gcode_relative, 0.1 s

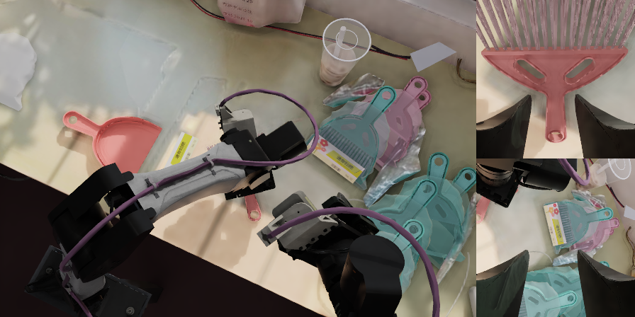R 278 -94 254, 67 55 -50, 74 -43 52, 51. L 311 47 16, 21 16 -97, 62 -78 1, 45. Camera 116 -26 952, 25 11 -96, 42 -91 0

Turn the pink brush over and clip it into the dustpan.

T1 G91 G1 X0.0 Y0.0 Z0.0 A0.0 B0.0 C0.0 S50.4
T2 G91 G1 X0.0 Y0.0 Z0.0 A0.2 B0.3 C0.1 S0.7
